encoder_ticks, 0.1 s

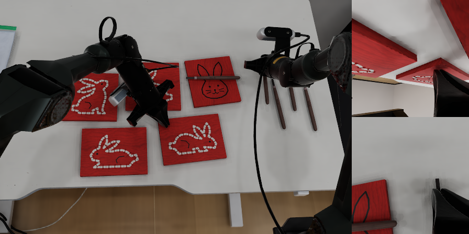R joints -5 141 -67 -5 -18 3, 481 -342 37, 58 -3 -82, -5 -100 0, 8. L joints -33 162 -121 -40 66 -59, 313 -61 26, -44 -47 -76, 74 -67 -1, 0. Camera 0 -5 851, 37 -10 -92, -4 -100 9
1990,3654,1291,1992,1839,2077,8,1668,3894,671,1595,2798,1382,0

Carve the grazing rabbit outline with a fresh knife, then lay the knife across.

2010,3525,1337,2023,1954,2096,0,1667,3893,683,1597,2782,1382,0
